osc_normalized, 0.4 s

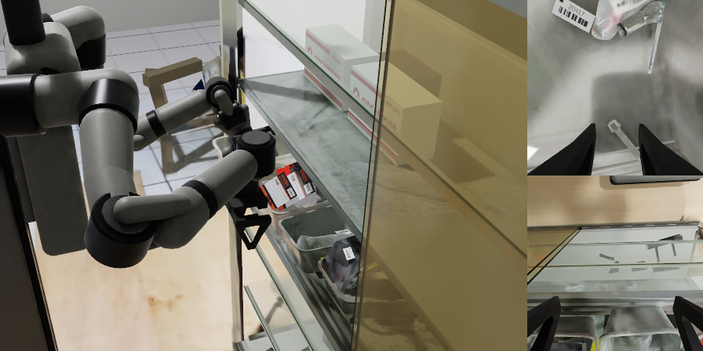R 306 -194 138, 0 -3 -100, 4 100 -3, 89. L 464 139 34, 39 -17 -91, -14 -98 12, 35. Camera -1 -1148 892, 29 80 -53, 94 -34 0

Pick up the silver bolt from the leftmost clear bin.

[0.000, 0.000, 0.000, 0.000, 0.000, 0.000, -0.98, -0.037, -0.018, -0.027, -0.055, 0.049, 0.056, 0.18]
